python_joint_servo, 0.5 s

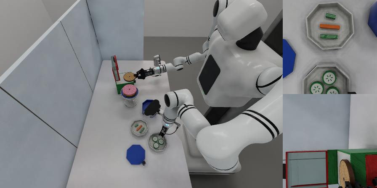R joints -12 123 -91 -57 -31 -42 123, 423 -249 108, 96 23 -14, -14 -3 -99, 10. L joints -51 -89 150 96 119 73 -219, 252 152 45, 0 0 -100, -58 -81 0, 0. Camera 375 431 730, 0 -64 -77, -100 -1 0
right.servo_j([-0.215, 2.153, -1.589, -0.997, -0.548, -0.728, 2.142])
right.gripper.move(0.010)
left.servo_j([-0.884, -1.556, 2.617, 1.678, 2.071, 1.278, -3.821])
left.gripper.move(0.000)

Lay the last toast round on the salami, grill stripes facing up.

right.servo_j([-0.301, 2.115, -1.669, -1.215, -0.585, -0.600, 2.248])
right.gripper.move(0.000)
